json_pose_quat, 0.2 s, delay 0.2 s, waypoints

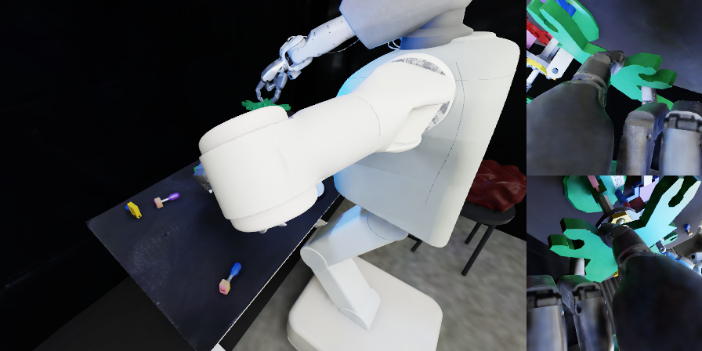R 541 -116 242, -9 24 -97, -92 -38 -1, 31, tips -48 -74 201, -46 -116 202, -26 -75 100, -5 -78 93, 13 -85 83. L 425 271 129, 27 -43 -86, 86 51 1, 32, tips -44 76 196, -44 117 198, -25 77 99, -4 79 94, 15 84 84. Camera -80 660 622, 51 -60 -62, -77 -64 0
{"right": {"position": [0.541, -0.116, 0.242], "rotation": [0.074, -0.825, 0.551, 0.107], "gripper": 0.031, "thumb": [-0.048, -0.074, 0.201], "index": [-0.046, -0.116, 0.202], "middle": [-0.026, -0.075, 0.100], "ring": [-0.005, -0.078, 0.093], "little": [0.013, -0.085, 0.083]}, "left": {"position": [0.425, 0.271, 0.129], "rotation": [0.231, 0.476, 0.839, -0.127], "gripper": 0.032, "thumb": [-0.044, 0.076, 0.196], "index": [-0.044, 0.117, 0.198], "middle": [-0.025, 0.077, 0.099], "ring": [-0.004, 0.079, 0.094], "little": [0.015, 0.084, 0.084]}}

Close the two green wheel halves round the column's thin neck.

{"right": {"position": [0.541, -0.117, 0.242], "rotation": [0.075, -0.824, 0.551, 0.107], "gripper": 0.000, "middle": [-0.026, -0.076, 0.100]}, "left": {"position": [0.437, 0.232, 0.142], "rotation": [0.230, 0.476, 0.839, -0.128], "gripper": 0.000, "thumb": [-0.045, 0.075, 0.197], "index": [-0.044, 0.117, 0.197]}}
